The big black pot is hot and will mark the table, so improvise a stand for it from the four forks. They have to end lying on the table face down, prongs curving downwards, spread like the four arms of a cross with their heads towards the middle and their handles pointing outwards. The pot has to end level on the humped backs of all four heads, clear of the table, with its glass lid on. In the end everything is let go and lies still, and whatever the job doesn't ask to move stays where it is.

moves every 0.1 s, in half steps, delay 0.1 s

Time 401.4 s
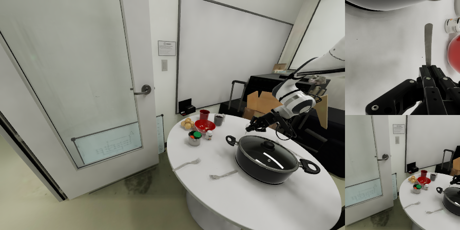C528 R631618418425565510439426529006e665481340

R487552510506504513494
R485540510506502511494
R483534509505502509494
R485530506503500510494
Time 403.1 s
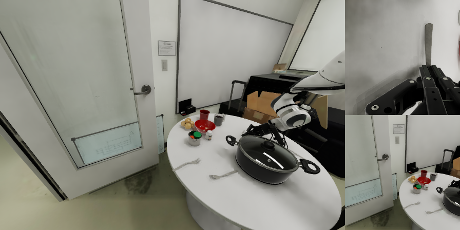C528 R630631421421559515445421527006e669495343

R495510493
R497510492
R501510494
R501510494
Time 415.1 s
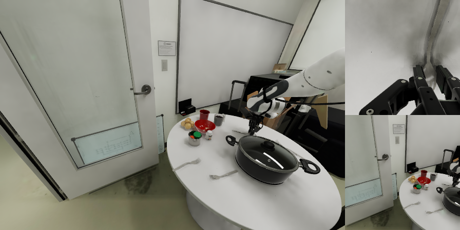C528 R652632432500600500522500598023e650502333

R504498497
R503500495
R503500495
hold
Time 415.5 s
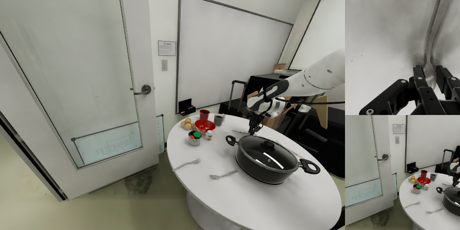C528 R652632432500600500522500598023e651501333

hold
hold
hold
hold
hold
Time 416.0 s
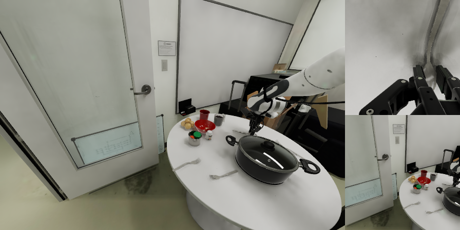C528 R652632432500600499522501597023e650501333

hold
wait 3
R501506504
R501512504
R501512504502498500518
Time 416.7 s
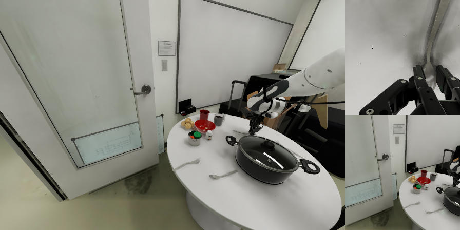C528 R652632431500600499522501597023e650501333

R501514504502498500518
R501510504502498500518
R503508506502498500511
R503488506e505482505
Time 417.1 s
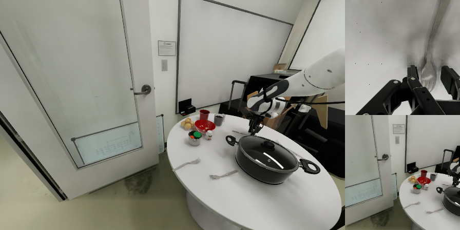C528 R652632431500600499522501597040e650501333

R503470506e501466504
R501444506
R499422506
R498408502502496502528
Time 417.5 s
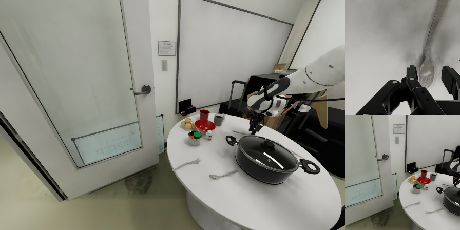C528 R652627432500600499521500598041e649496332

R497402492502492500528
R491402481500490500525
R490404471500490498516
R481412458500490498507
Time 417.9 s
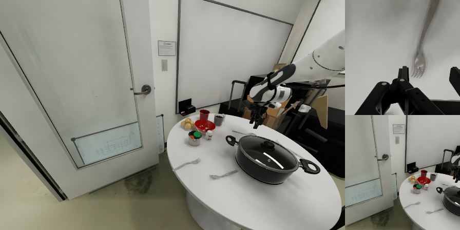C528 R650613432499600501517499599069e647484330

R474418449498490498500
R466432438498490498500
R460440435498488498500
R457450432500488498500
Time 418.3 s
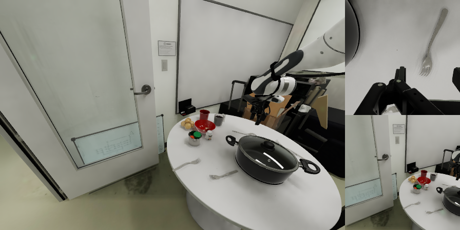C528 R643603424499600500511500599069e642474324

R455456434502490498500
R456462436503490495500
R457466442505490495500
R457470444506490497500
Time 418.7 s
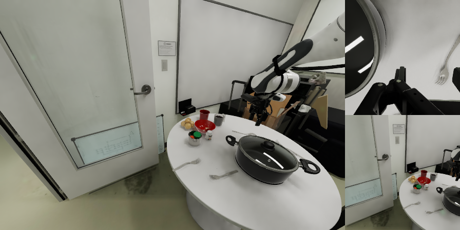C528 R633598412499600497505503600069e638466316

R458474448506490497500
R456476450508490497500
R454476452508492499500
R452478453508492499500
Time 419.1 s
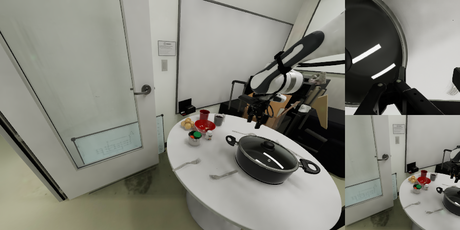C528 R623596401499600497499503600069e634461308

R450480453508492499500
R448480453508492499500
R446482454508494499500
R447484456508494499500
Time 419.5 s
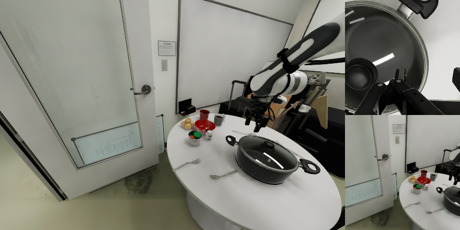C528 R614595390500600497491503600069e631458300

R445486456508496501500
R443488456508496501500
R441490457508496501500e487492453
R441490457508498501500
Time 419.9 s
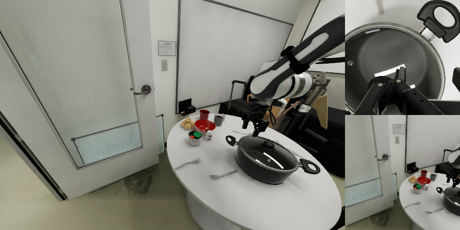C528 R606594381500600497486503599069e629455293

R439492459508498501500
R439494461508498501500
R437496461508498501500
R437498461509498503500
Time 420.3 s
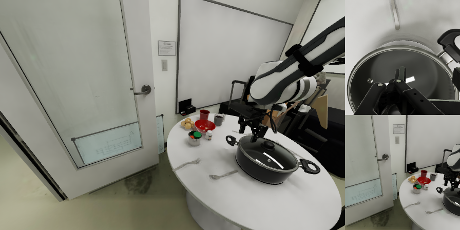C528 R595595368501600496480504598069e627455285

R435498461509498503500
R435500461509496503500
R435502461509496503500
R434506464508496501500
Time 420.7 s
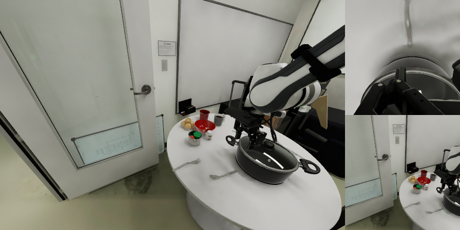C528 R586596358501600496474504596069e626455279

R434512466508498501500
R433522470509498503500
R431532474510498502500
R449528498510500502500
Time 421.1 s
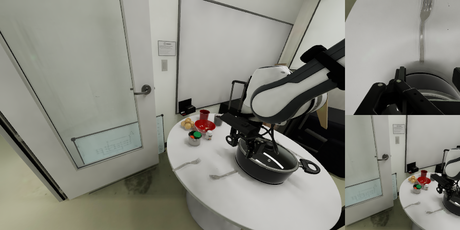C528 R579598348501600496469504595069e625455275

R459542510510500500500
R467552521510500500500
R467558525510500500500
R470548531510502502500
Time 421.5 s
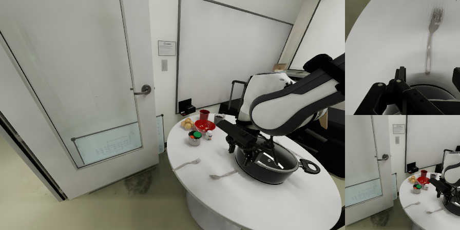C528 R574603342501600496465504594069e623458273

R475546534509504503500
R478542538509504505500
R478540540507506505500
R478538538507504505500
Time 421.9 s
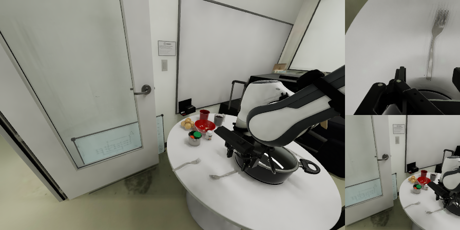C528 R573608341502600497464503593069e621462273

R478536538507504505500
R477534536507504505500
R479534536507504505500
R479534536507504507500
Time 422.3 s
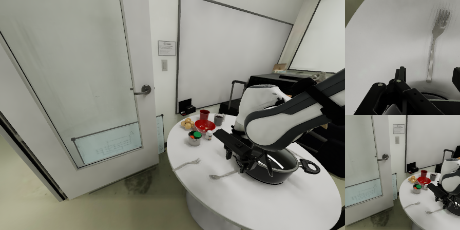C528 R573611341503600497463504593069e621465274

R479528536507504507500
R481524535507504507500
R481518535507504505500
R481514535507502505500
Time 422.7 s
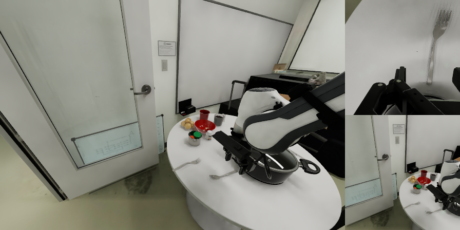C528 R573613341503600498463503593069e620466275

R481514535507504505500
R483514535507504505500
R486514530505502505500
R491510522
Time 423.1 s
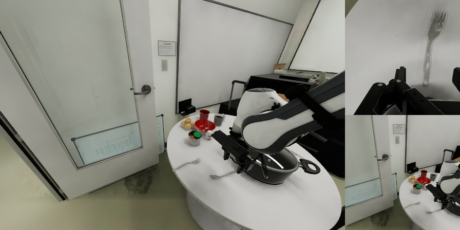C528 R571614344501600499465501593069e620468275

R494506513
R496502503
R498498498
R499496496
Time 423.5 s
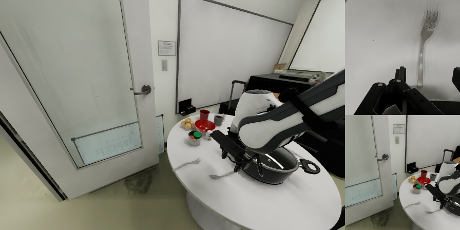C528 R571615346500600500465500593069e619470276

R501496496
R501496496
R501496496
R501496496
R501496496
R501496496
R501496496
R501524496500502500464
R502548498500502500464
R504550499500502498467
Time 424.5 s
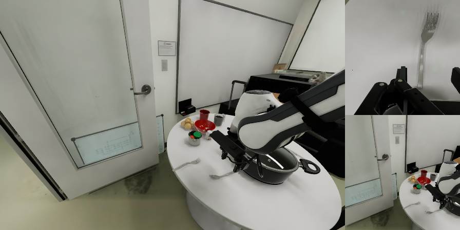C528 R570616345499600500464500593061e619470276

R503562508500500498477
R500564514502500500487
R494564515
R494556515
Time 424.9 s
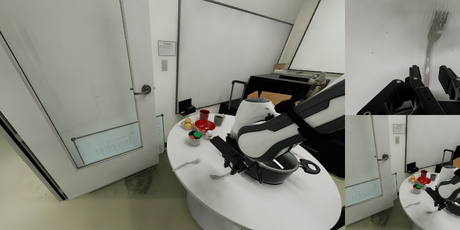C528 R571623344500600500465500594033e618475277

R494550513
R492542513
R492538513
R494536513
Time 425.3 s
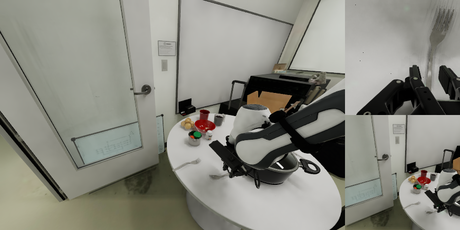C528 R571628344500600500465500594033e617479278

R494534511
R496532511
R496532511
R496528511
